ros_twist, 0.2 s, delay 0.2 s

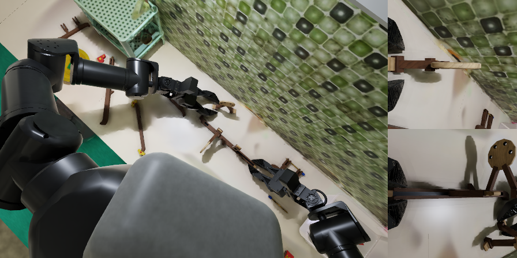R 308 -145 13, -1 71 -71, 100 0 -1, 16. L 390 117 12, 42 -76 -50, -87 -49 1, 40. Camera 160 37 851, 11 10 -99, 67 -74 0

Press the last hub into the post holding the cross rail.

right_twist: {linear: {x: 0.000, y: 0.000, z: 0.000}, angular: {x: 0.00, y: 0.00, z: 0.00}}
right_gripper: {position: 0.000}
left_twist: {linear: {x: 0.000, y: 0.000, z: 0.000}, angular: {x: 0.00, y: 0.00, z: 0.00}}
left_gripper: {position: 0.039}
